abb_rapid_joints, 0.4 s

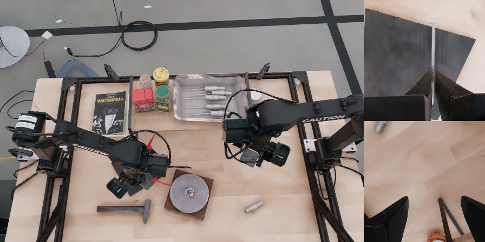R joints 2 91 82 -81 -1 -59, -8 -186 184, -1 -1 -100, 49 87 -1, 51. L joints -8 102 61 -55 1 34, -43 190 45, 0 11 -99, -74 66 7, 2. Camera -296 31 1046, 42 -1 -91, -3 -100 0
T_ROB_R: MoveAbsJ [2.3,90.5,81.8,-81.4,-0.6,-58.5], vmax, fine, tool0;
T_ROB_R: g_MoveTo 50.9;
T_ROB_L: MoveAbsJ [-8.2,102.1,61.2,-55.4,1.4,34.0], vmax, fine, tool0;
T_ROB_L: g_MoveTo 1.9;

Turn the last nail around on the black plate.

T_ROB_R: MoveAbsJ [31.7,98.4,71.3,-72.6,14.9,-58.5], vmax, fine, tool0;
T_ROB_R: g_MoveTo 70.6;
T_ROB_L: MoveAbsJ [-6.7,109.9,68.0,-59.8,2.2,-4.3], vmax, fine, tool0;
T_ROB_L: g_MoveTo 0.0;
